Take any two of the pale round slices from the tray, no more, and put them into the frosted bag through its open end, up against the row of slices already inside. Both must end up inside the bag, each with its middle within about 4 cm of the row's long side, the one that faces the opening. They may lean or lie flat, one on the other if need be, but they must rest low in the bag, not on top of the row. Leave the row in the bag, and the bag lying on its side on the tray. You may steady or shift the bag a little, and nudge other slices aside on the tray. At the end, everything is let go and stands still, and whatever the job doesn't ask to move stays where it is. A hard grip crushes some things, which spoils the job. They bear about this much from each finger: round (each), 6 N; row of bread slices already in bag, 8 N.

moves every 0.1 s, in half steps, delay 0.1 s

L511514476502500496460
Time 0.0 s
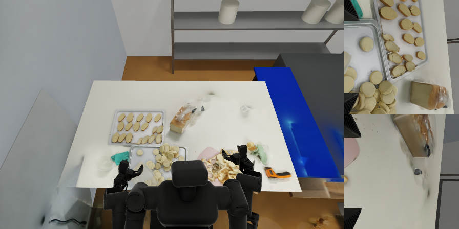C558 R594803371479557579597501525108e587792248 L431806348523559577596500471108e439766218

L519528450506500492460
L517534450500498492460e523426455
L517536448498498490473e505422464
L523536443502500490488
L521542436502498490495
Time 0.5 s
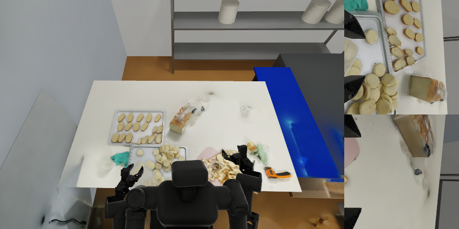C558 R594803371479557579597501525108e587792248 L435812337527553580596495471061e445752209

L523540439502498490500e500436480
L523542435502498490500e494444486
L523540439502500490500
L523540439502500490500
L523540439504500490500e492478496
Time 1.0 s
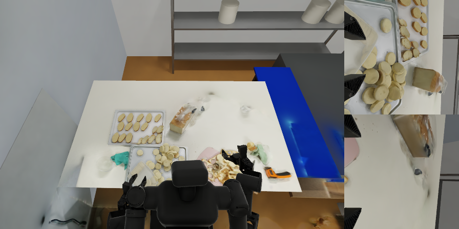C558 R594803371479557579597501525108e587792248 L441820323531546583595489471059e447741206

L521538440502498490500e478480498
L521546452500498490500
L519550468502500490500
L514544478504500492500e468528509
L510534486504498494500e456516511
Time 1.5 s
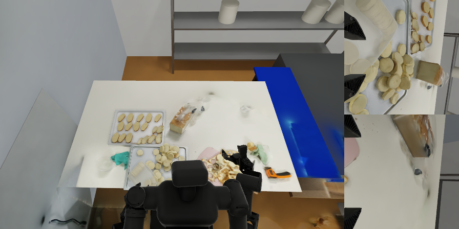C558 R594803371479557579597501525108e587792248 L446830313533541585594483472059e445742206

L510530494
L506526504
L500518508502500498500e458514513
L500516506e444508515
L506514502
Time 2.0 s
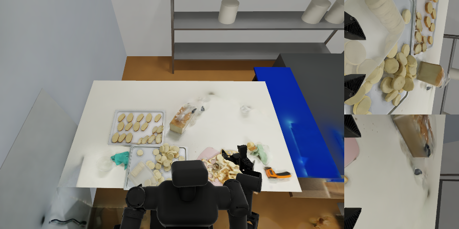C558 R594803371479557579597501525108e587792248 L446836313533539586594481472059e437745209

L506512504
L500510504e466508513
L500510504e458506517
L504512502500502498500
L504508502
